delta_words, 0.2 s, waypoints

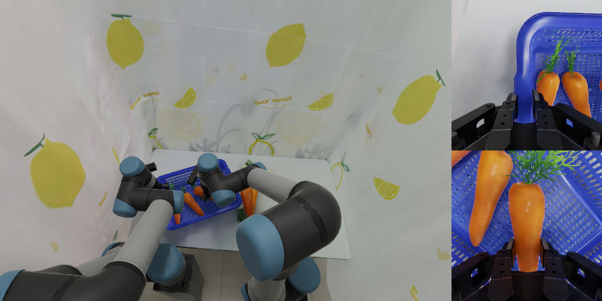R -54 1027 459, -1 100 0, 40 0 92, 30. L -271 989 429, 13 99 4, 93 -14 34, 17. Camera 1089, 2 82 57, 100 -2 0

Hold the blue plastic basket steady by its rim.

R left 1 down 6 near 3 ccw 1 close 30 L right 0 tipaway 0 close 17
